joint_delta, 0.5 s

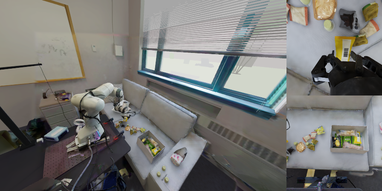R joints 32 83 -1 -83 6 167 -18, 499 301 46, -1 2 -100, -69 72 2, 66. Camera -73 -677 1075, 62 64 -45, 74 -67 6

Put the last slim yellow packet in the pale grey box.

R456247484189608553588499
